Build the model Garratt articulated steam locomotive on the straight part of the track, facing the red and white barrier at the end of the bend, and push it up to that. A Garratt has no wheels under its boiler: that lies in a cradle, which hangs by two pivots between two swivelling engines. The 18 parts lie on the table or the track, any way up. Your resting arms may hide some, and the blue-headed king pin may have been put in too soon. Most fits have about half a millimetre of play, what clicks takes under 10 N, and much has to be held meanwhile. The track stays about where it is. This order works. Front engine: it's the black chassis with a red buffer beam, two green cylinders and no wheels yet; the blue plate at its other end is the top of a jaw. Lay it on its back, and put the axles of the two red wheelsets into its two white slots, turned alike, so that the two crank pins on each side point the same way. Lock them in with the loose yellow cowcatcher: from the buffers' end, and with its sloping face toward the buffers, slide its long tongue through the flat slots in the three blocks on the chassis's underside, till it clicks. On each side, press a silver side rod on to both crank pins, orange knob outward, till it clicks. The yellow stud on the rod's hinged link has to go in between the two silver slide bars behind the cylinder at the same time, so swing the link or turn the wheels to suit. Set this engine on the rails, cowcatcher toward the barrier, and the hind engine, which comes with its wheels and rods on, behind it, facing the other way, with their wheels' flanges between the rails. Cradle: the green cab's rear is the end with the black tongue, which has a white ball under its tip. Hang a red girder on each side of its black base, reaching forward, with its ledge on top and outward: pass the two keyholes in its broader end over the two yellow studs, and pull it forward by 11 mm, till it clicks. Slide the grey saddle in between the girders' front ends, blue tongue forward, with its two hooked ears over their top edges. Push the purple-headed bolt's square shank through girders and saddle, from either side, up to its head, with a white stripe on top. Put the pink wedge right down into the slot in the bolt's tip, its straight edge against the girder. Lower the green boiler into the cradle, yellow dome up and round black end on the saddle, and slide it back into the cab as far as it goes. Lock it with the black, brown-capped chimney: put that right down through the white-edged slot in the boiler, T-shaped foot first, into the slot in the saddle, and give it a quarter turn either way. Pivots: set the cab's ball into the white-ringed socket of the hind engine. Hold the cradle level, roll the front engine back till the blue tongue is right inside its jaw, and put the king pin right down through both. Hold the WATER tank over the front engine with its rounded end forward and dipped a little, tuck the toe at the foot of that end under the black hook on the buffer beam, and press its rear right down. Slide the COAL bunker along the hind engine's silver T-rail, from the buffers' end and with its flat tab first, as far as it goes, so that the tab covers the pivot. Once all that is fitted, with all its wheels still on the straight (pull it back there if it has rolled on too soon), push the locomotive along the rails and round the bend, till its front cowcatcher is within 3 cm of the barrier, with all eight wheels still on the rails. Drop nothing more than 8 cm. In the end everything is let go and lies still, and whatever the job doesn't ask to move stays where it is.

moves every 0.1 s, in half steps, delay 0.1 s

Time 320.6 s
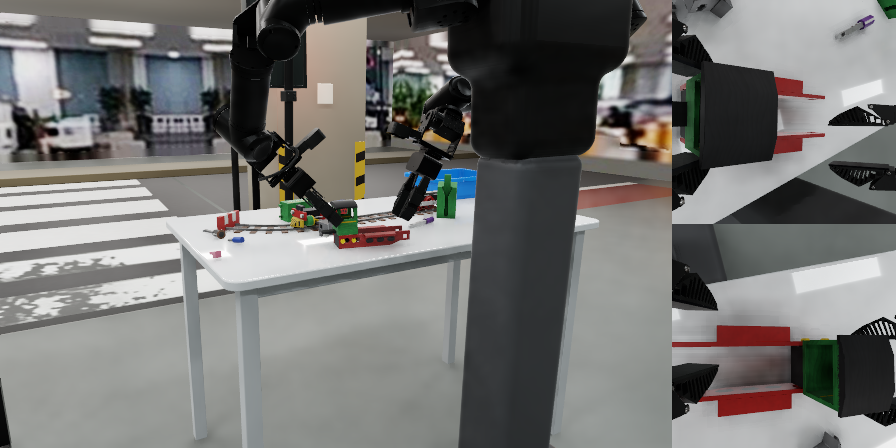C513 R539564552457589487477503597046e632482598 L503566552569570516523500403062e474463489

hold
L500500500500500500514
L500500500500500500512
L500500500500500500510
L498500499500500500505
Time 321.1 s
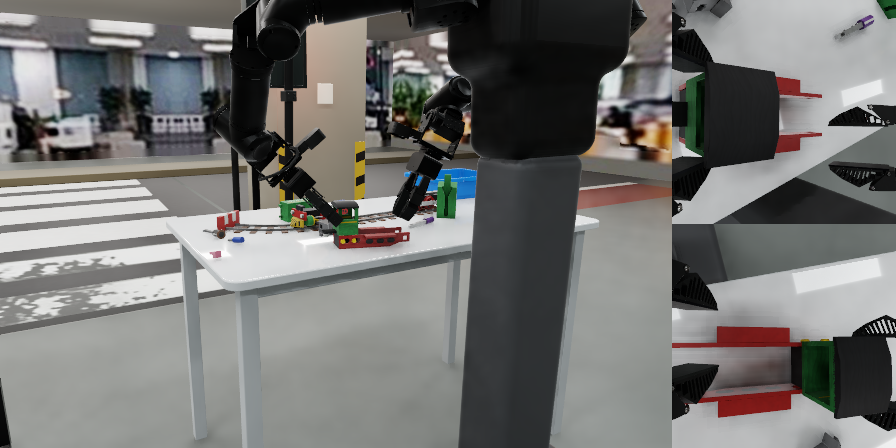C513 R539564552457589487477503597046e632482598 L504566552569570516523500403072e474463489

hold
hold
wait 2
L477478494
L456456491
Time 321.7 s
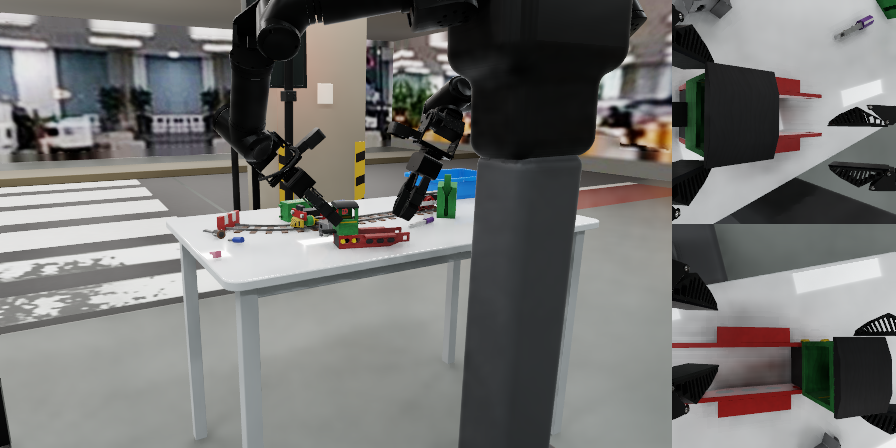C513 R539564552457589487477503597046e632482598 L503566552570570516522500403073e474463488

L448450494
L457456496
L476474498
L488490503
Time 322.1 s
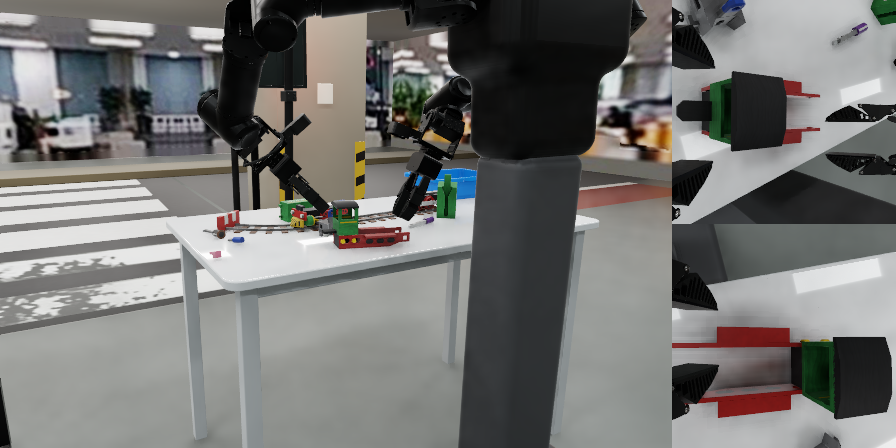C513 R539564552457589487477503597046e632482598 L495557550570570516523499403073e473459485

hold
hold
hold
hold
R536474526502512501500 L510458529491490511479
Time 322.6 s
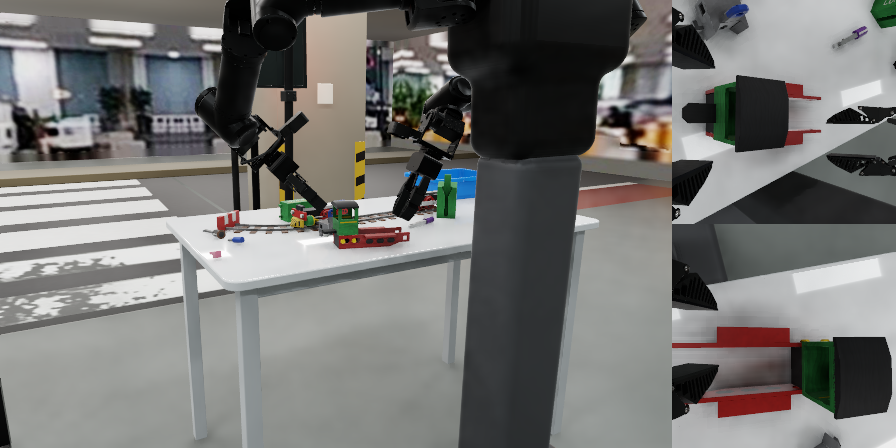C513 R539564552457589487477503597046e634481599 L494557550569570516523500403073e473458484

R570448551503522502500 L519418556482478519479
R582438563503526505500 L533388577487478520479
R580436557504524508500 L538392571485480519489
R583436556505526507500 L550432566488482516495
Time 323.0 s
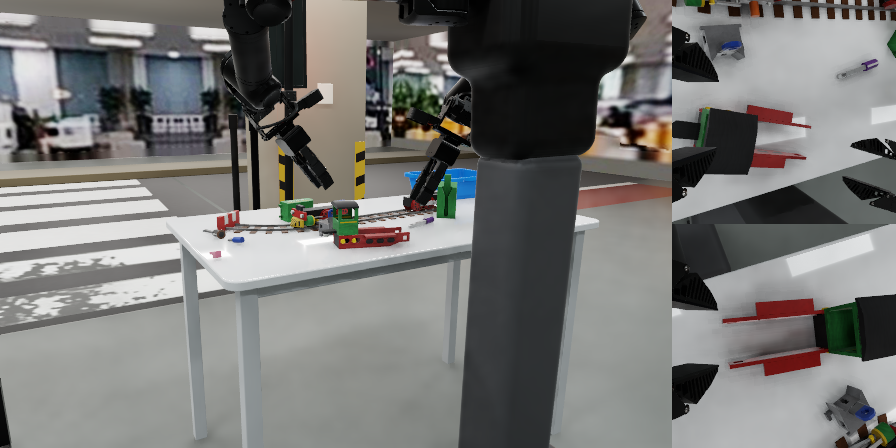C513 R553554562454588496491500600046e650478602 L497543560557581516538491408052e471448479

R583436556503526505500e610446503 L563470566492486514500
R580448564504526508500e613442493 L579514558491492511500
R578458575507530508500 L587534557493492509500
R577478580505532509500 L591548552494492508500
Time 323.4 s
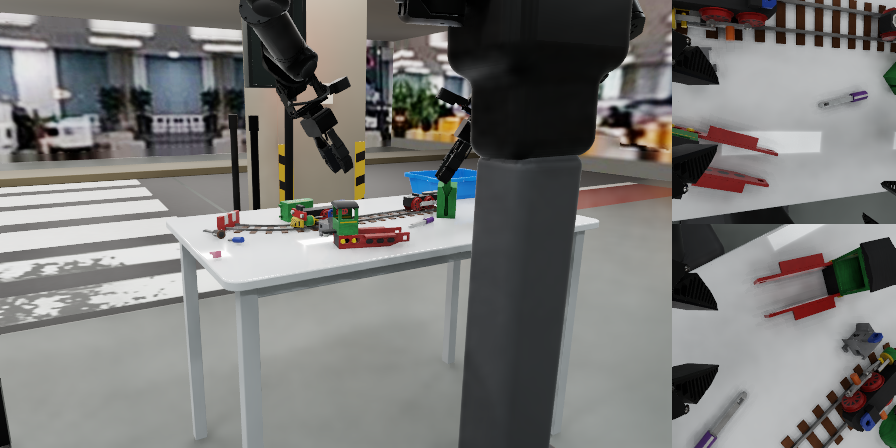C513 R570543576450586508511497599046e674468601 L509539574547587517549490414049e471443489

R571488590506534512500 L591548552494492508500
R577498590503536512500 L591548552494492508500e530512606
R576498591504536514500 L587548554494492508500
R547502550502522507500 L583550553494492508500
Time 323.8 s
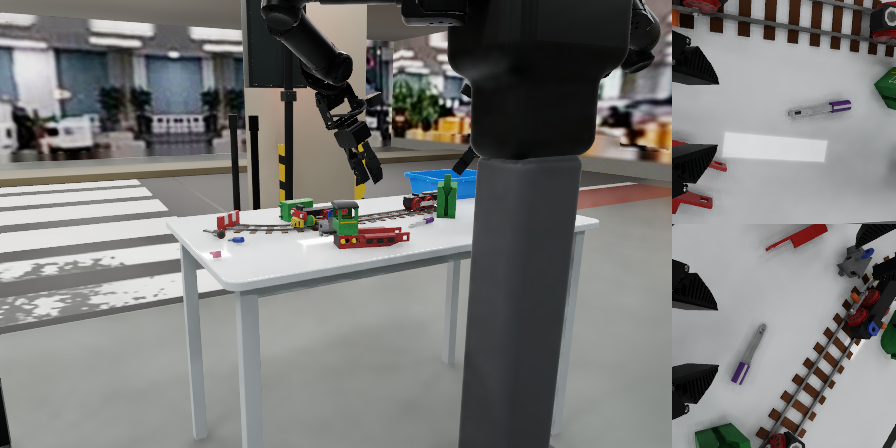C513 R584540595446580525536495593046e695460592 L529548586541590516556489418049e476446510

R518504509498506499500 L583550556494492508500
L587548557494490508500
L586548559494490508500
L585550557495490506500
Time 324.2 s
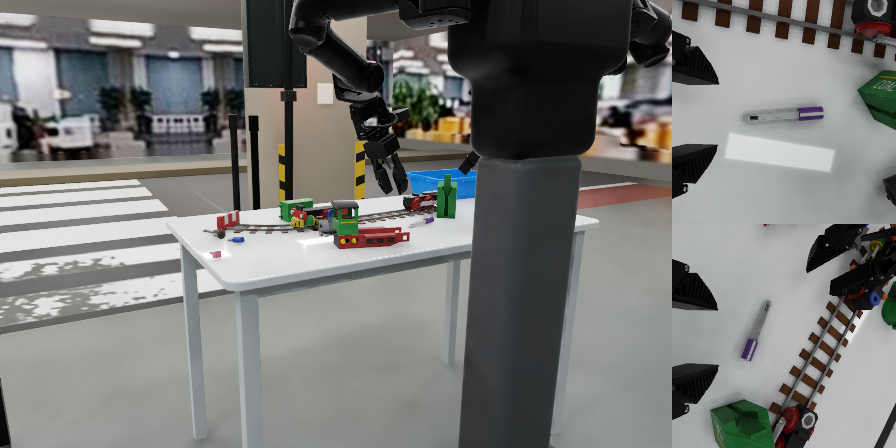C513 R589540598446580528541496591046e700457588 L547557598535593515562489422049e489452530

L583550559495490506500
L546530532496494505500
L511510509
L487504500
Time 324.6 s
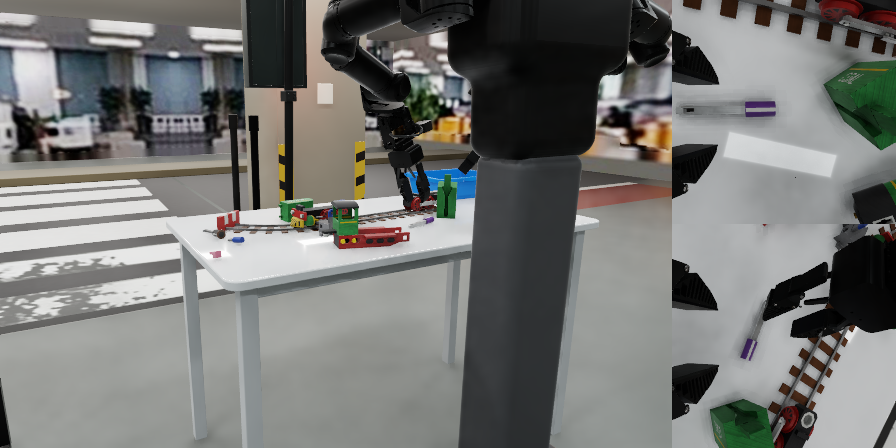C513 R589540599446580528541496591046e700457588 L561564607532594514565489425049e503459542

L496502499
hold
hold
L506526502502498501480
L513546503502496501480
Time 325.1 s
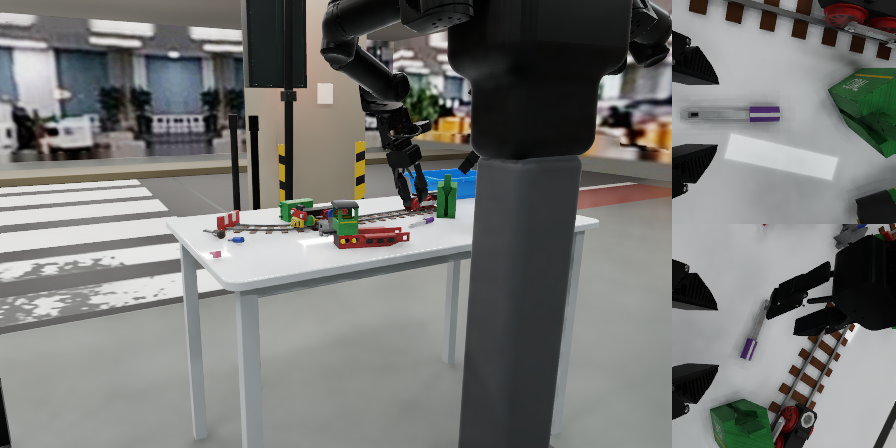C513 R589540599446580528541496591046e700457588 L559565608531594515566490426047e503460542

L515540497500498500484
L510532500500498500493
L509530505
L510524500
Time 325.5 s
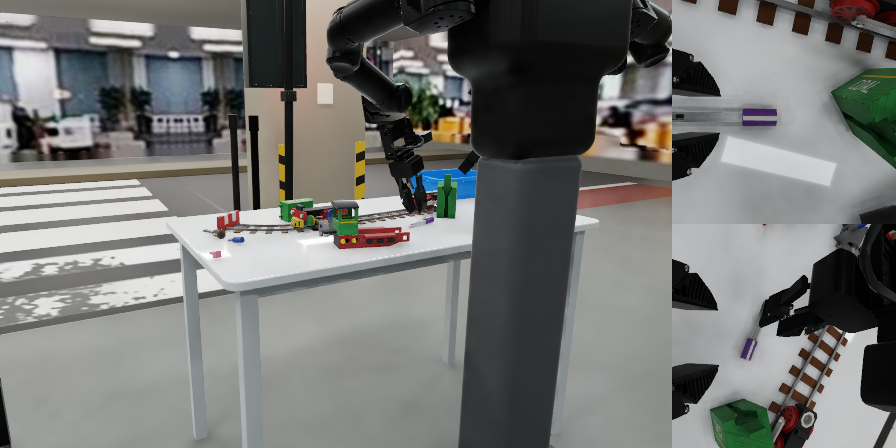C513 R589540599446580528541496591046e700457588 L562573608530594516568491427029e506464543

L507520501
L506518502e507522495
L507518501e507522495
L508510499
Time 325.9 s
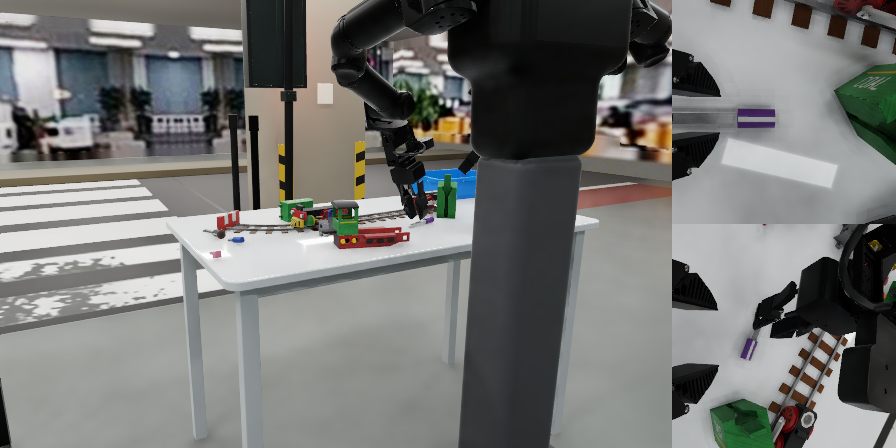C513 R589540599446580528541496591046e700457588 L563577609530594516568491427029e508468543

L506508502
L509512502
L509514502
L507512501
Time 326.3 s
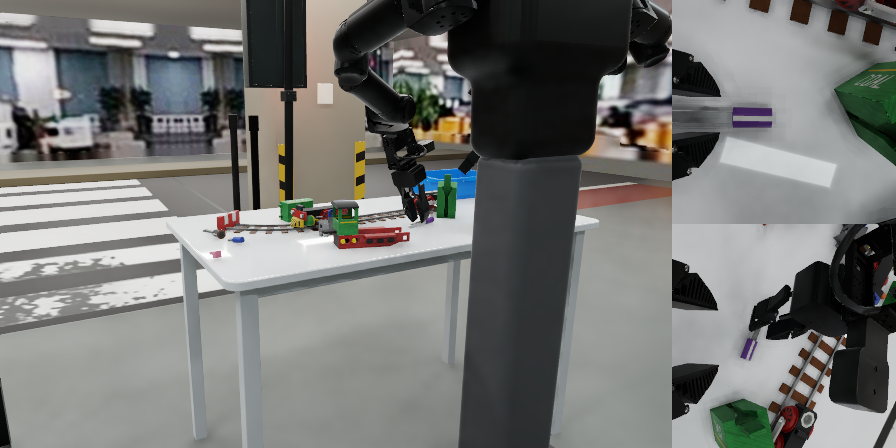C513 R589540599446580528541496591046e700457588 L564579609530594516568491427029e510470543

L504506501
L504502498
Le497508495
hold
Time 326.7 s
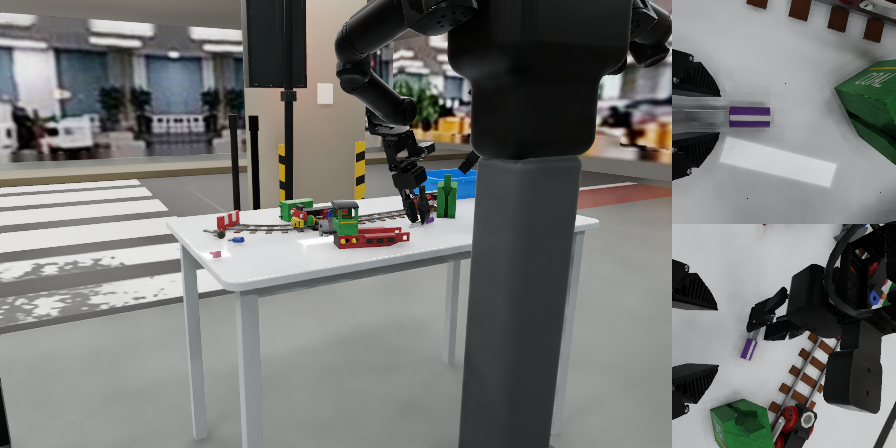C513 R589540599446580528541496591046e700457588 L564580609530594516568491427029e511471543

L505500497
hold
hold
hold
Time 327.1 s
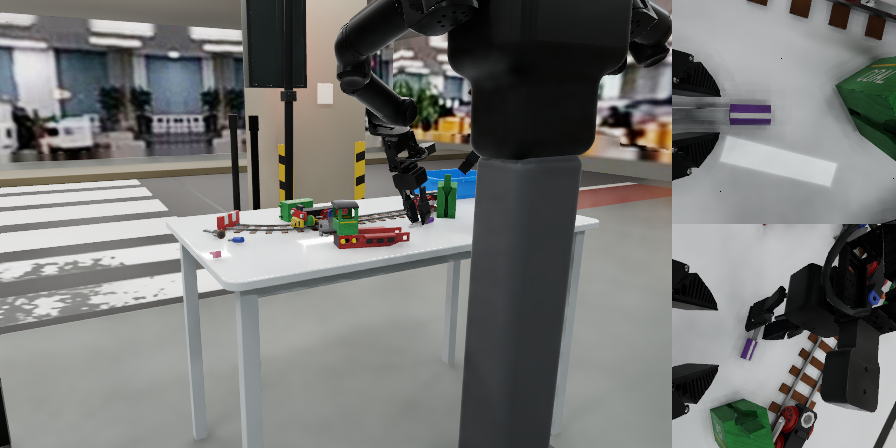C513 R589540599446580528541496591046e700457588 L564580609530594516568491427029e510472543

L499500502503500500471
L499500502503500500471
L500502500500500500479
L503500500500500500491
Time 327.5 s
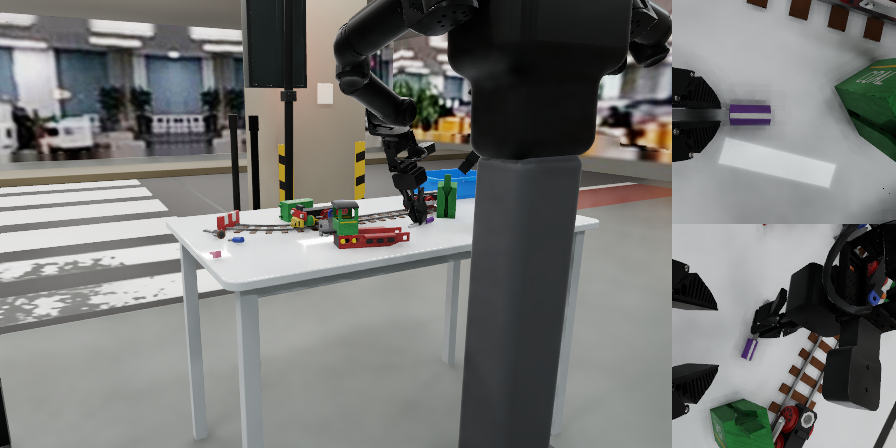C513 R589540599446580528541496591046e700457588 L564580609530594517568491427010e510472542

L500500500500500500491
L500500500500500500491
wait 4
L497472498
L494442498
L466428488502508501491
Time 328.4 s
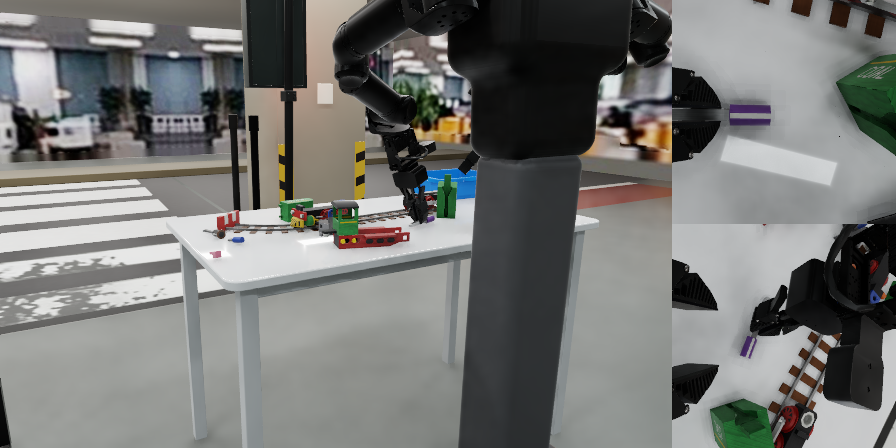C513 R589540599446580528541496591046e700457588 L564577608530594516568490427010e508470541

L443432469502514501491
L415442453502514504491
L413444446502518504491
L411442442502518501491
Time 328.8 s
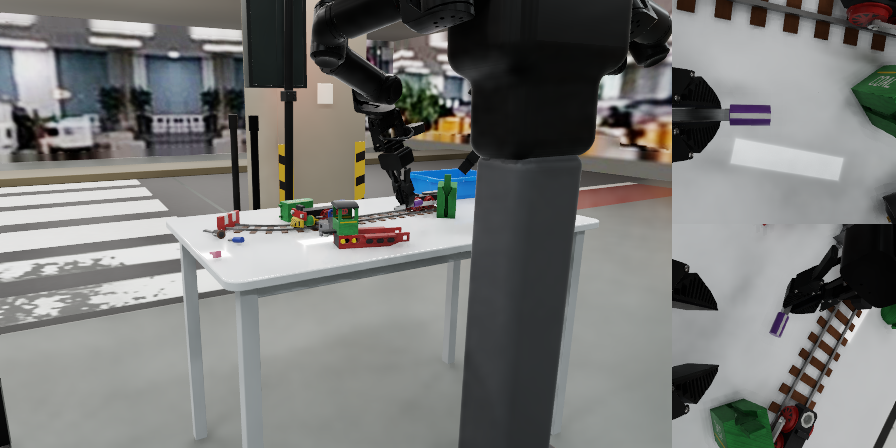C513 R589540599446580528541496591046e700457588 L551564601530594514561492422010e495460535

L410442443503518502491
L407444443502518504491
L413444443500518503491
L410446443500518503491
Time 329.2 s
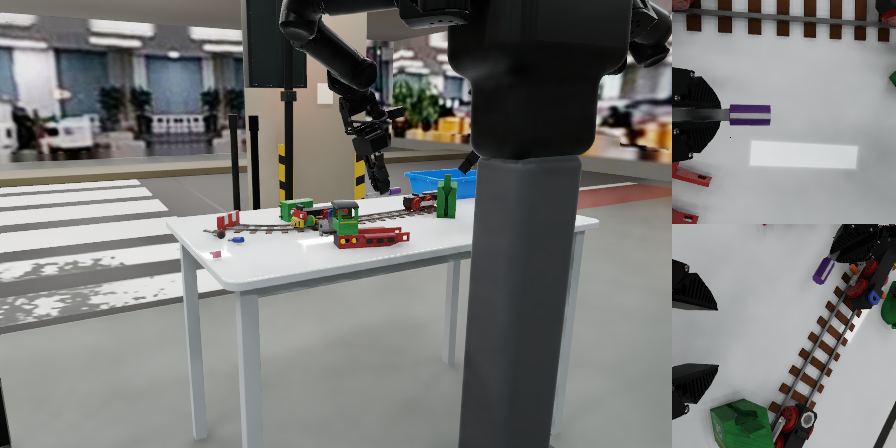C513 R589540599446580528541496591046e700457588 L532553589530595511551493414010e481448520

L410448443502518504491
L407462441503524502491
L406476435502530501491
L401492428500532503491
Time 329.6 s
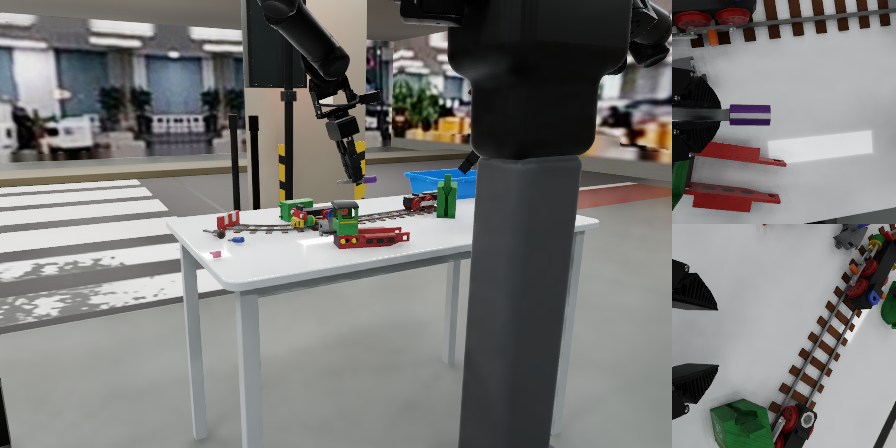C513 R589540599446580528541496591046e700457588 L513544577530595507535496406010e474440503

L400498430502534504491
L400500430502534501491
L399500432502536501491
L396500432502536501491e499500466
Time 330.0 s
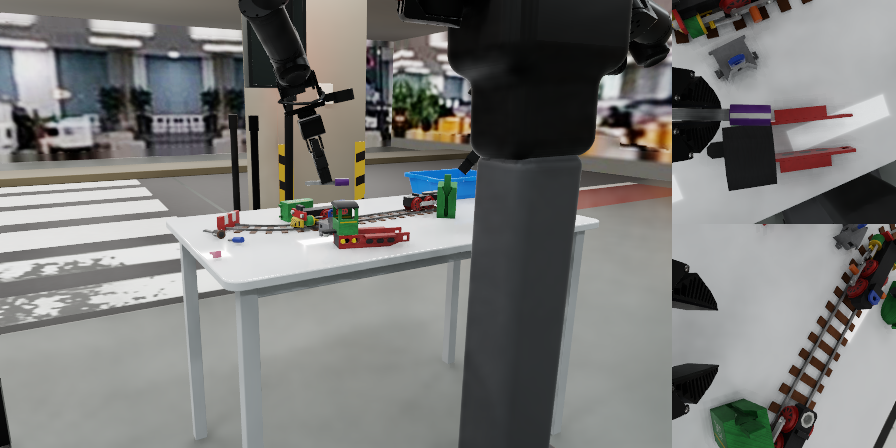C513 R589540599446580528541496591046e700457588 L493543562530595500508497400010e471440489

L396500432500534500491
L400508436500532500491
L412516440500532500491
L446548446500530500491
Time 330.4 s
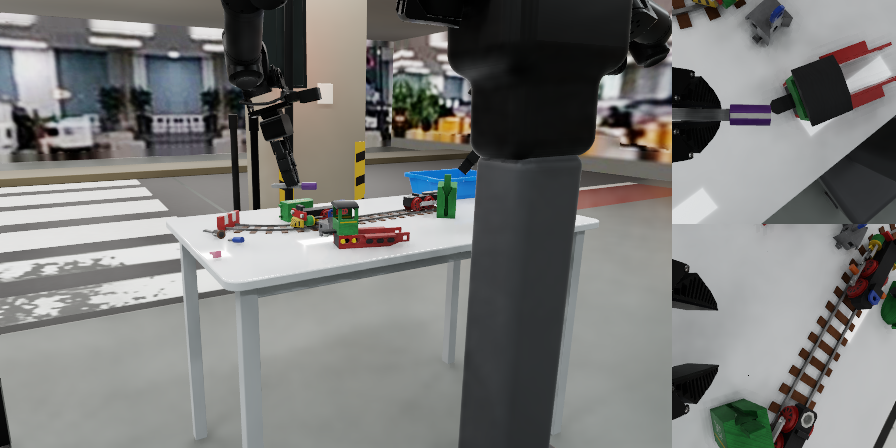C513 R589540599446580528541496591046e700457588 L474544549529595493481498402010e471441486

L471574459501528498491
L493590461498530496491
L495592465497528498491
L498592468498528499491
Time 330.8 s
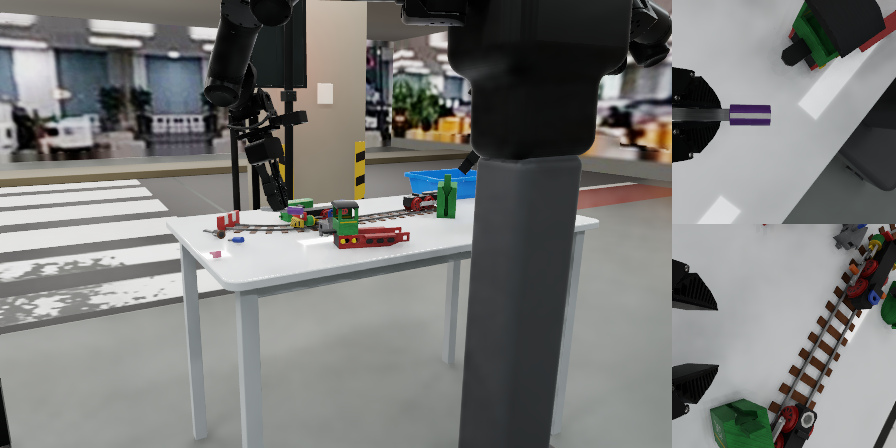C513 R589540599446580528541496591046e700457588 L469559541528595487459500409010e472448495

L498592468498526499491
L501554480498514499491
L501516493
L496498502
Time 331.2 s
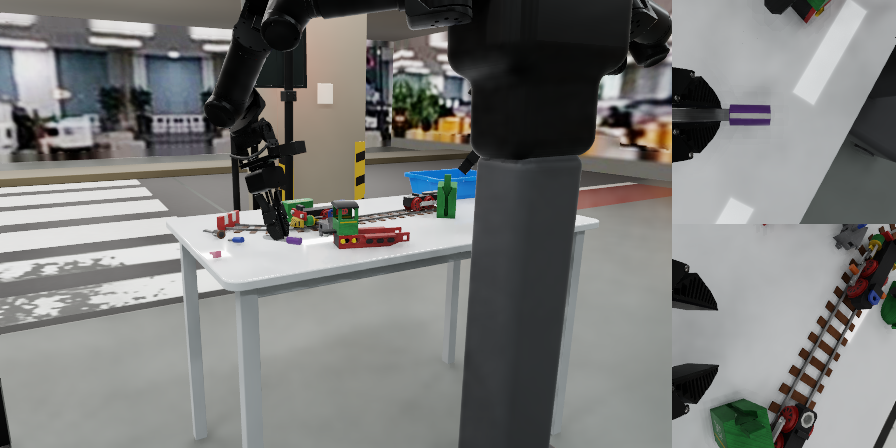C513 R589540599446580528541496591046e700457588 L469573536527595483447500415010e475457504

hold
hold
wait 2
L500512503
L500522503
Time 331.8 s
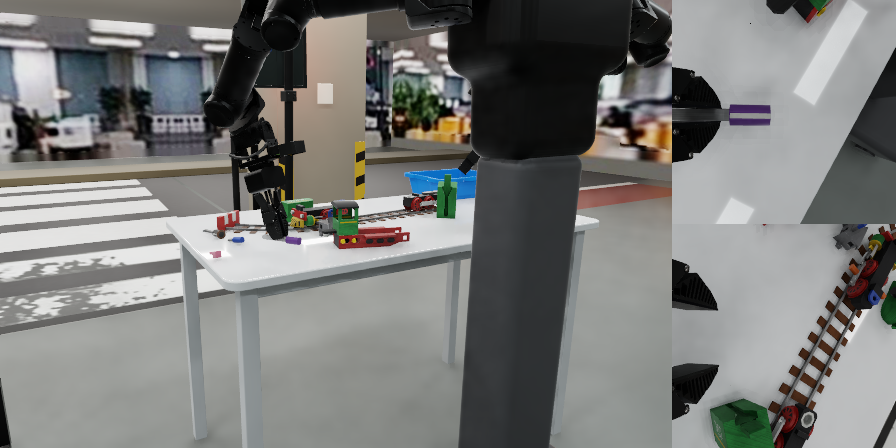C513 R589540599446580528541496591046e700457588 L468573536527595483447500415010e476458504

L501524498497500500491
L500520497
L500516500
L500514497
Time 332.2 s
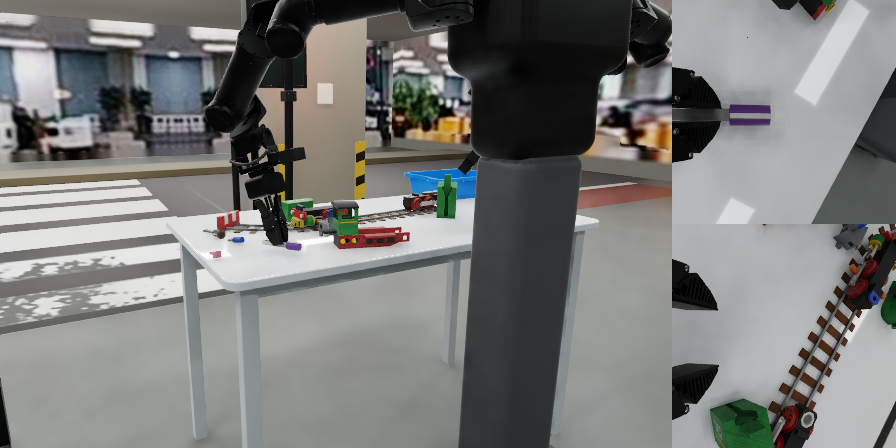C513 R589540599446580528541496591046e700457588 L468577537527595483447500415010e477461507

L500516497
L500512497
L501510498
L500510500
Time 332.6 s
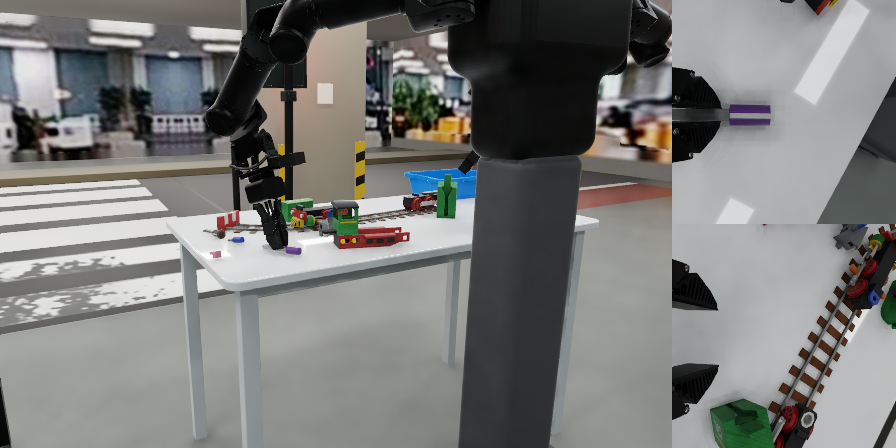C513 R589540599446580528541496591046e700457588 L468579537527595483447499415010e479463509

L501506498
L500504497
L500504497
L500504497
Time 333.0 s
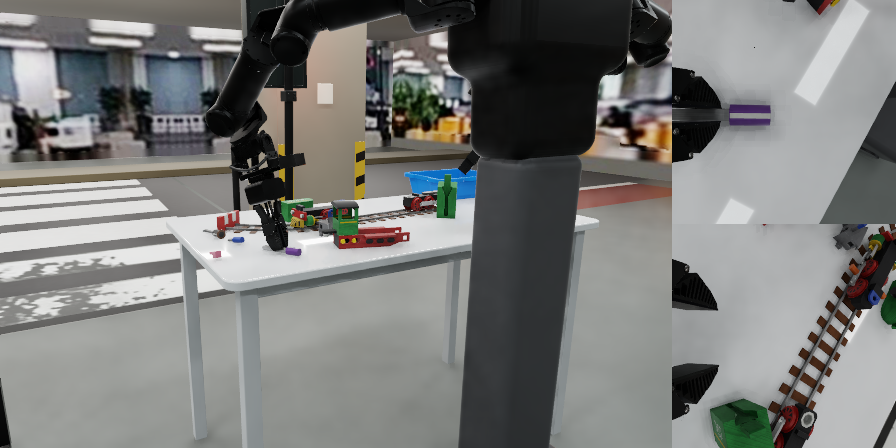C513 R589540599446580528541496591046e700457588 L468580537527595483447500415010e479464510

L500504497
L500504497
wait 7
L501502498499500502514
L500502497499500502514
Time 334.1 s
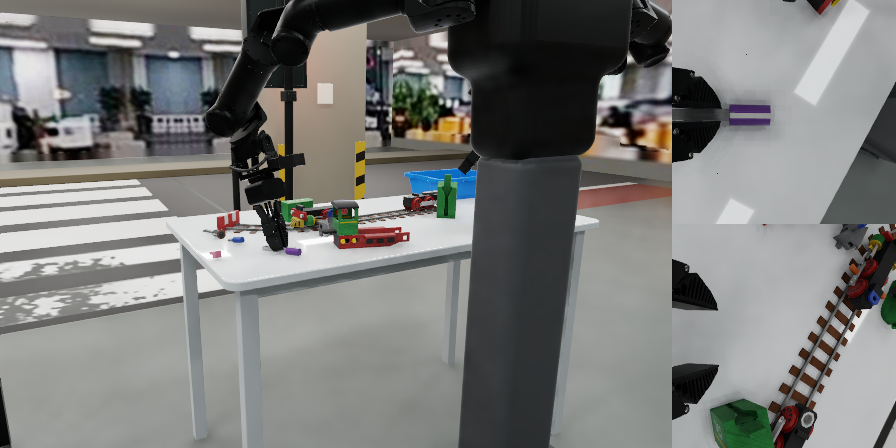C513 R589540599446580528541496591046e700457588 L468580537527595483447499415010e479464510

L501500498500500500512
L500498497500500500506
hold
hold
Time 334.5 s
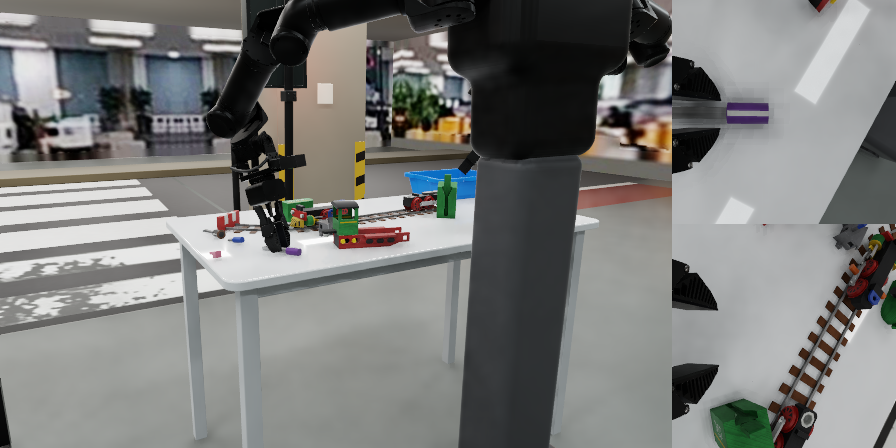C513 R589540599446580528541496591046e700457588 L469580536527595482447499415022e479464509

hold
hold
L489468507
L482436513
L479428519500500500523
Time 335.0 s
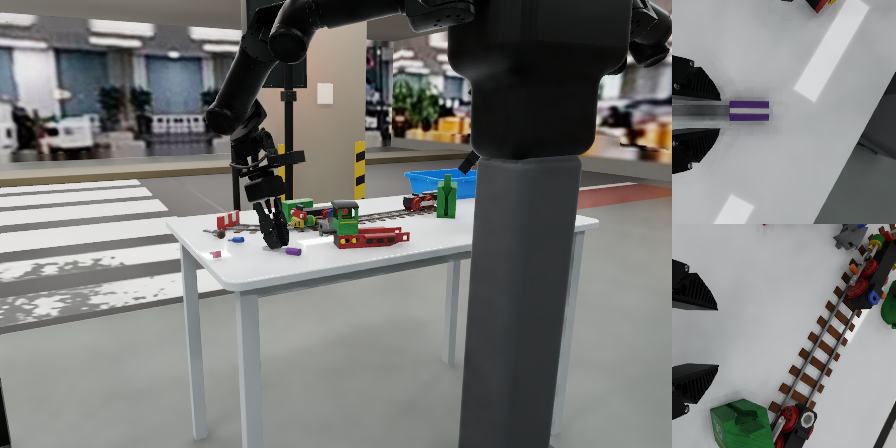C513 R589540599446580528541496591046e700457588 L467576537526595482447498415023e478462509

L485436516500500500523
L491464508500500500518
L498488503501500498508
hold
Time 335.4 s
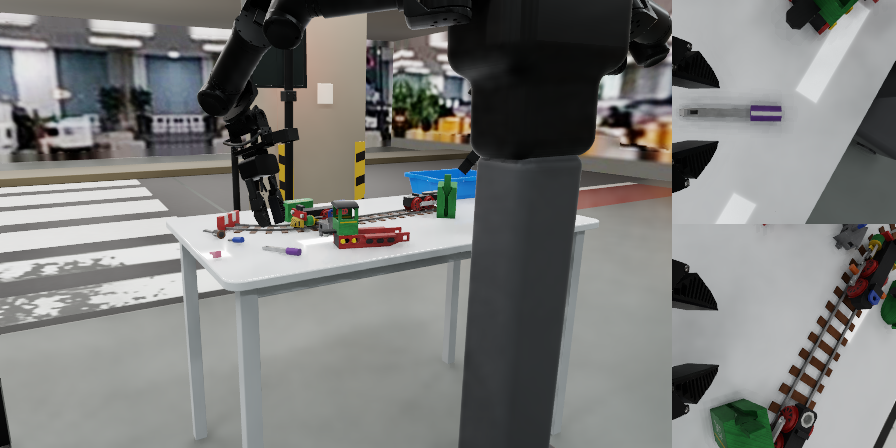C513 R589540599446580528541496591046e700457588 L464566539526595482447498415044e476456507

hold
hold
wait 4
L496486527502484497500
L493472553505468491500
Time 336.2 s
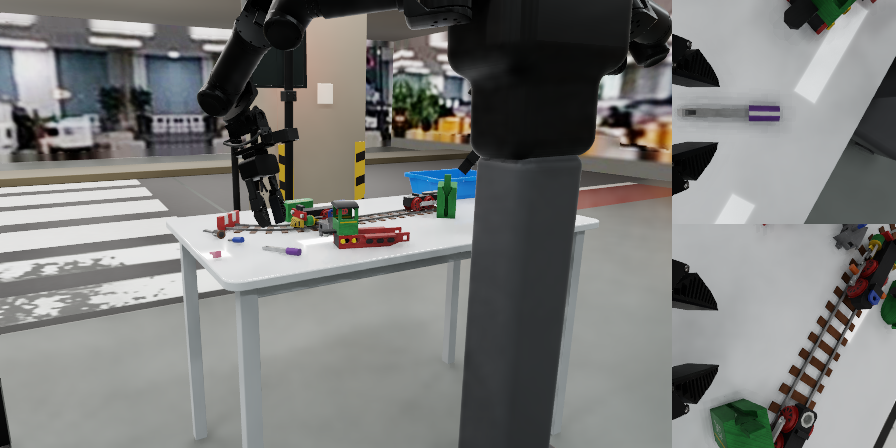C513 R589540599446580528541496591046e700457588 L465565540528594483449500414045e477457508

L484468559505462491500
L478474549502462494500
L482472552503462493500
L487470558505462491500
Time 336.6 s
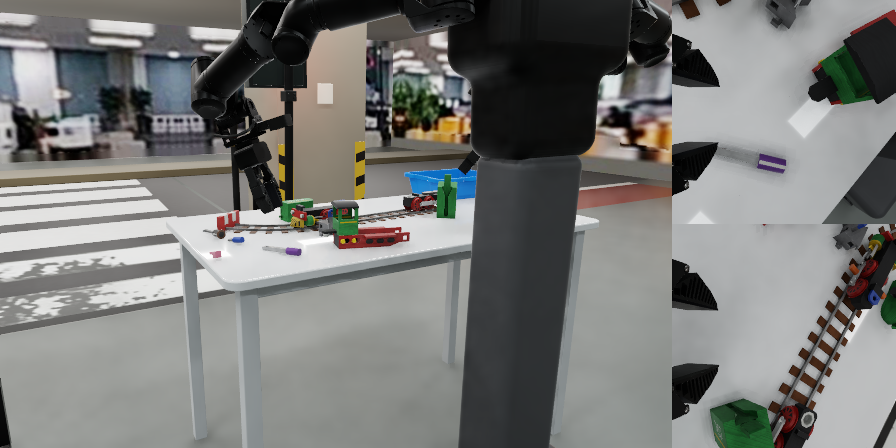C513 R589540599446580528541496591046e700457588 L463557555539592497477506403045e480464511

L491472559506464489500
L495474557506464489500
L509484546504464488500e472454465
L527486540504466485500
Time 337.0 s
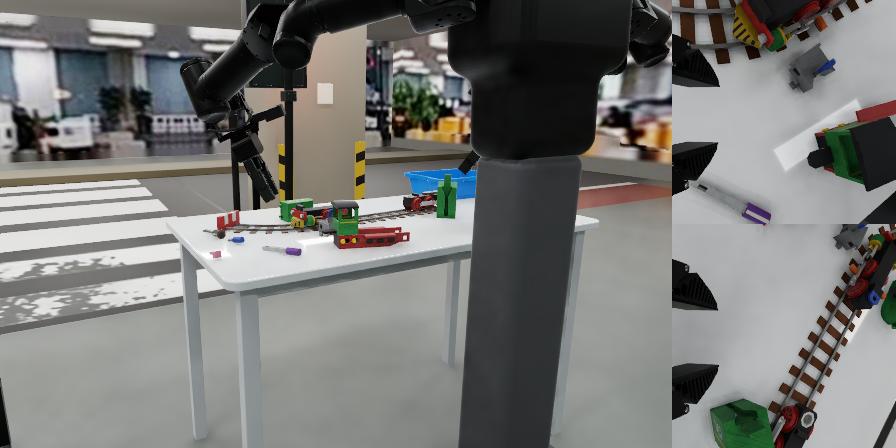C513 R589540599446580528541496591046e700457588 L462553566544589512506511401045e478463508

L548500526501468483500
L562510519501468480500
L570516512500470477500
L570518512499470479500
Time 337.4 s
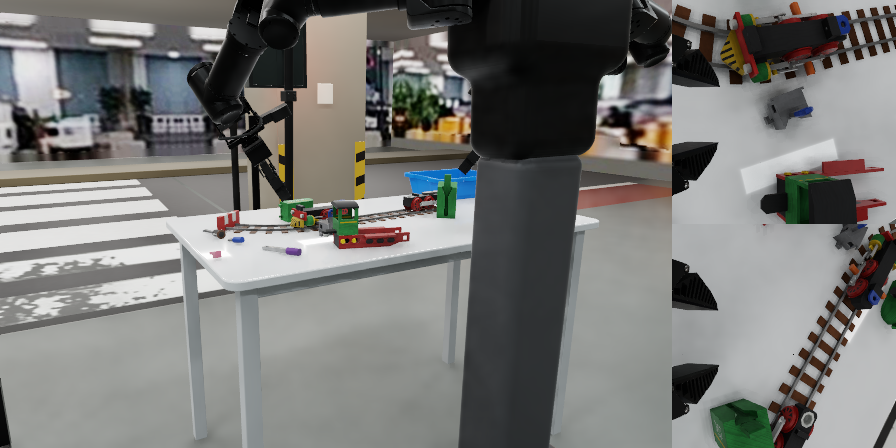C513 R589540599446580528541496591046e700457588 L471554571550583523528510405045e474456500

L562516509499472482500
L552512508500478484500
L541510507500482487500
L526506503499490492500
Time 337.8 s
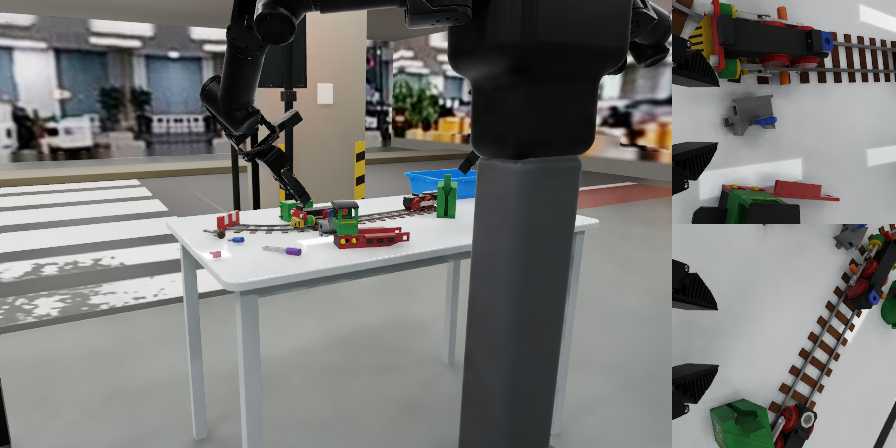C513 R589540599446580528541496591046e700457588 L483557574555576535548506412045e473455494

L520506498498492493500
L520506501499490494500
L521508499501490493500
L518508499499492494500
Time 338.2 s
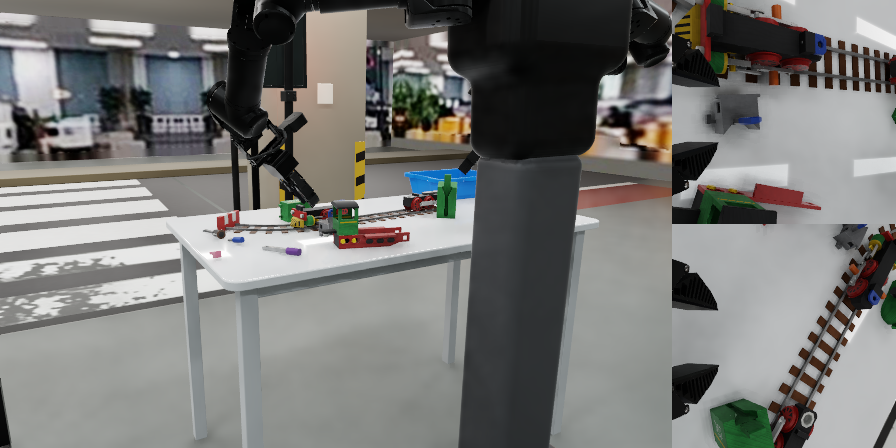C513 R589540599446580528541496591046e700457588 L486558575556574538553504415045e473456493

L516506500499492494500
L514504501499494494500
L514506498498494496500
L513504500500494497500
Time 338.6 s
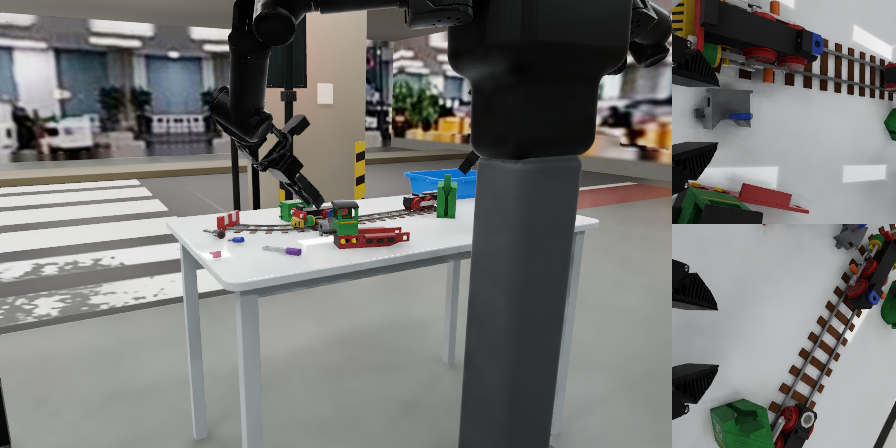C513 R589540599446580528541496591046e700457588 L489560575556572541557502418045e473456492

L508500499
hold
hold
hold
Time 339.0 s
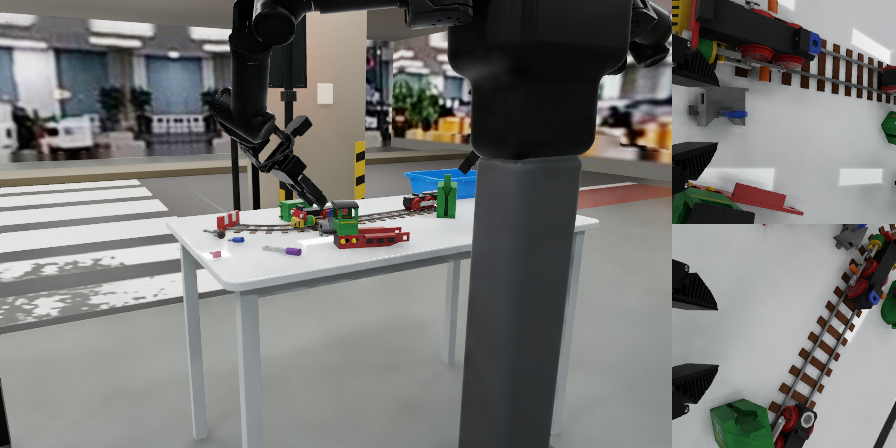C513 R589540599446580528541496591046e700457588 L490560575556571542559501419045e473457492

hold
L512520510500498497480
L523536519498498496480
L523530513497500498485
L514522511498498499493
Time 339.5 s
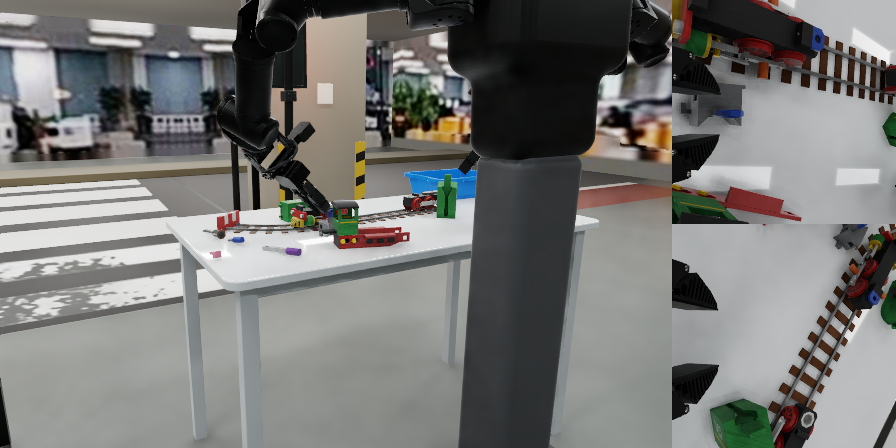C513 R589540599446580528541496591046e700457588 L493564577557571541559499420030e474459495

L513522513
L515518510
L511512509
L508510509
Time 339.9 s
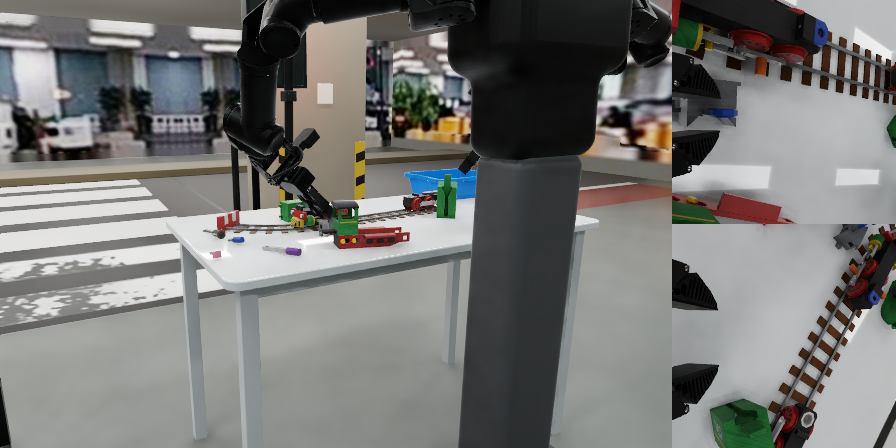C513 R589540599446580528541496591046e700457588 L496568579557571542560499420026e475462498

L511510509
L508508506
L508508506
L507508508
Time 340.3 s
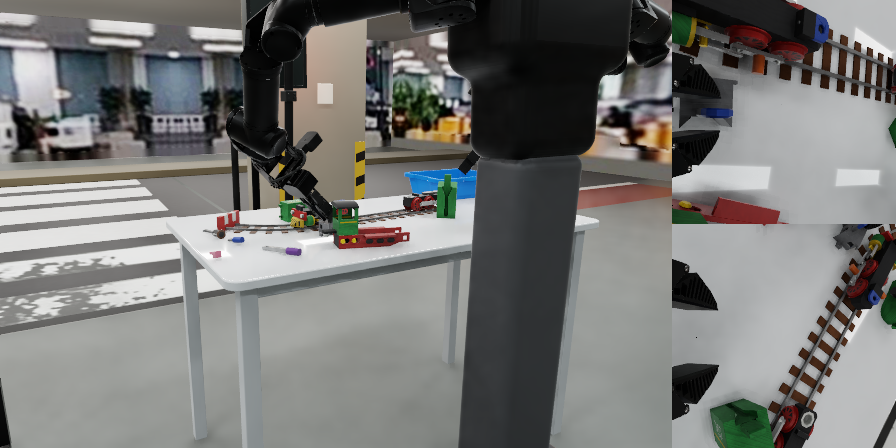C513 R589540599446580528541496591046e700457588 L498570580557571542560498420026e476463499

L510508510
L507508508
L505504504
hold
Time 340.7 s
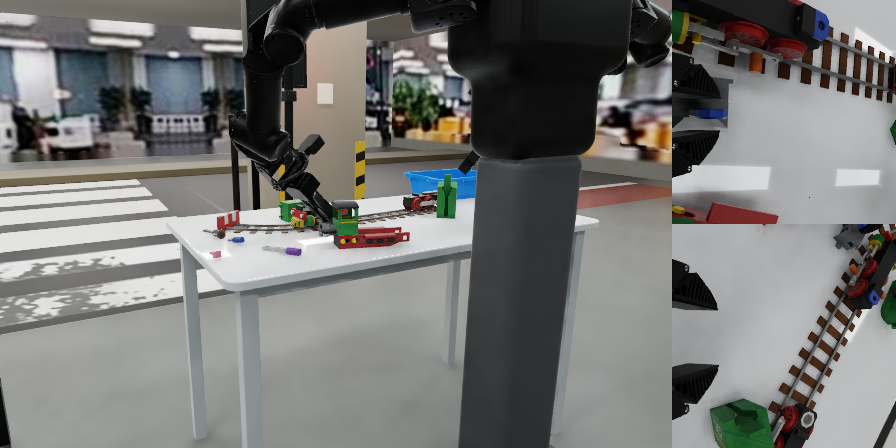C513 R589540599446580528541496591046e700457588 L499572581557571542560498420026e476464501

hold
hold
L502498501501500498474
L502498501501500498474
L500500500500500500482
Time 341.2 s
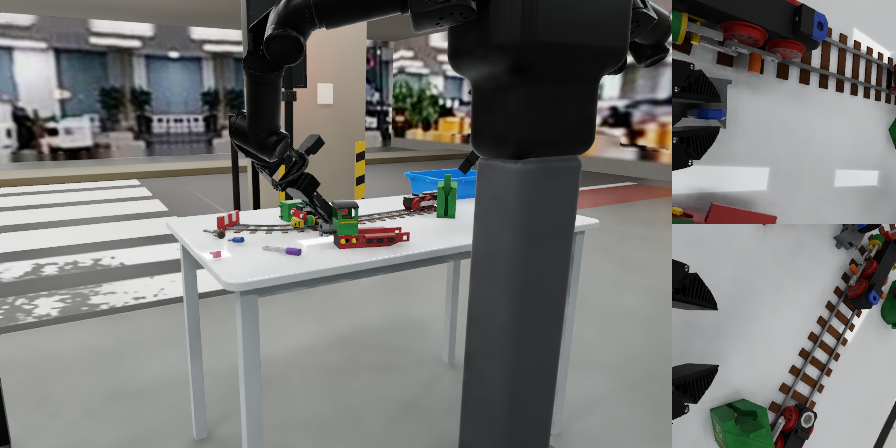C513 R589540599446580528541496591046e700457588 L499572582557571542560499420014e476465501

L500500500500500500493
L500500500500500500493
L500500500500500500493
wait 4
R482486519502490501512 L502480501
R464472538500478503512 L503460502
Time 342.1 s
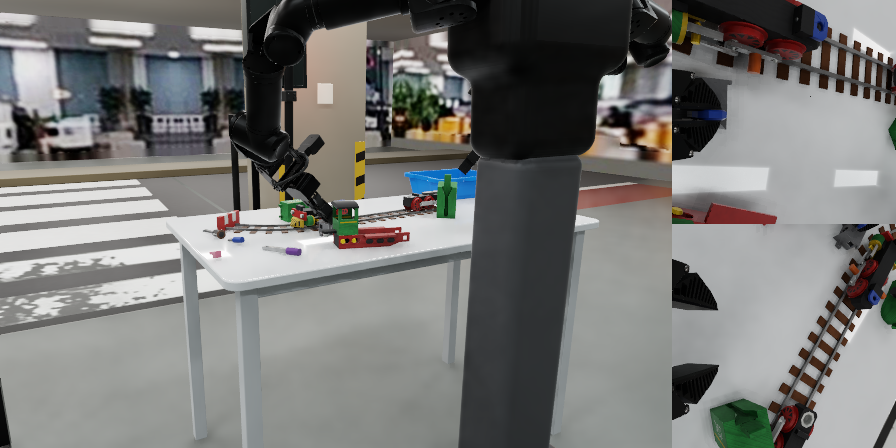C513 R588540599446580525538496593048e699456589 L499571581557571542560498420008e476463500

R457462557502474501509 L501448506
R457462560502476501510 L516448512500490497493
R455460559503476502508 L530448517497482495493
R459462557503476502506 L542444518498484493493
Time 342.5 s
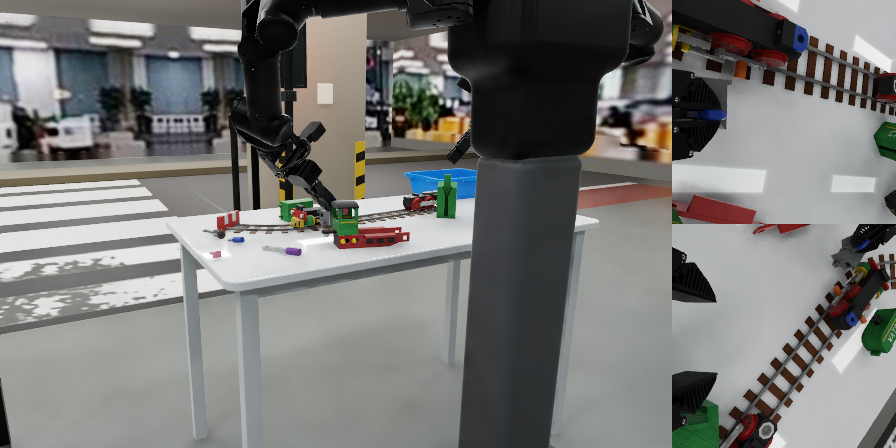C513 R580534607441579515521497598060e694455593 L501562583555571544565497424008e474457496

R462466551502478501500 L545444523498480493493
R467470548502480501500 L548444526496476492493
R468472543502482501500 L551444526496478492493
R479480532500488500500 L550444527498478493493
